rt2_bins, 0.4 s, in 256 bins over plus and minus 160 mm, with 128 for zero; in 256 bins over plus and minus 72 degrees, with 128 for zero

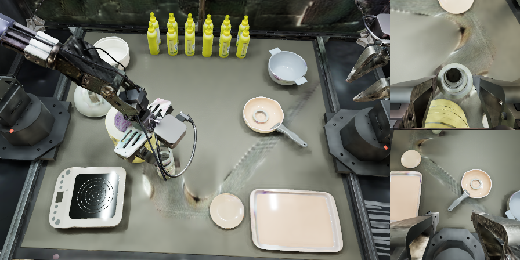R -3 -323 267, -2 51 -86, 100 4 0, 43. L -108 78 128, -22 -36 -91, -87 49 2, 45. Camera -368 2 730, 48 0 -88, 4 -100 2

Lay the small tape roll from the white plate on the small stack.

0 128 128 128 128 128 128 54 127 128 121 130 126 127 97
